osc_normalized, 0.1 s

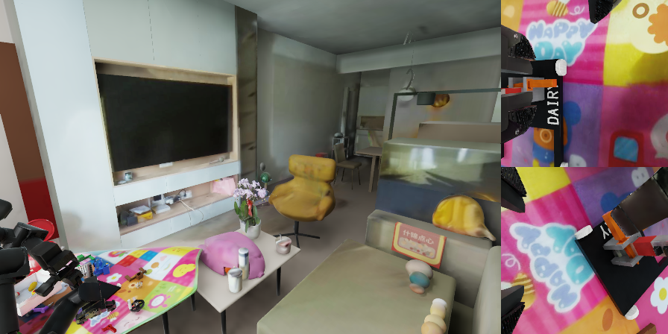R 301 -150 26, 28 50 -82, 86 -50 -1, 82. L 315 -37 105, 26 3 -96, -10 100 0, 22. Camera -243 -1218 1021, 89 39 -24, 41 -91 0

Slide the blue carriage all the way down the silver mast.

[0.000, 0.000, 0.000, 0.000, 0.000, 0.000, -1.00, -0.001, 0.082, 0.021, 0.000, 0.000, 0.000, 0.45]
